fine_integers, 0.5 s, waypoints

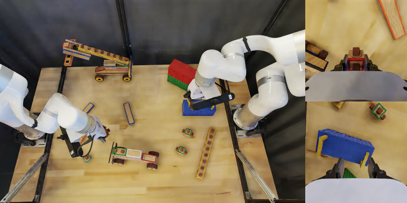R 62 -270 156, 0 0 -100, -26 97 0, 47. L -59 174 86, 12 -16 -98, 89 45 3, 31. Camera -350 -63 988, 44 0 -90, -4 -100 -2
6167,-27049,15595,4135,-31134,40,4735,-5880,17422,8607,15454,25156,-1153,3121

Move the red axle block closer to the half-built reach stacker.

6166,-27028,15590,4146,-31137,49,4828,-5026,7813,9923,22245,20493,-1858,1960
